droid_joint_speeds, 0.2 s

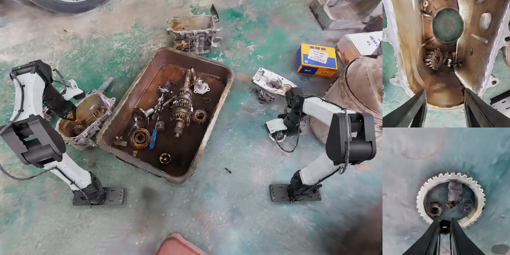R joints 0 95 54 -50 0 -102, 265 -399 35, -1 -1 -100, 98 21 -1, 14. L joints 21 99 93 -84 0 57, 291 511 178, -1 0 -100, -58 -81 1, 44. Camera -170 23 928, 47 0 -88, -2 -100 0

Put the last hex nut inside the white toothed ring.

[0.01, 0.02, 0.01, 0.00, 0.00, 0.02, 1.00, 0.00, 0.00, 0.00, 0.00, 0.00, 0.00, 0.56]
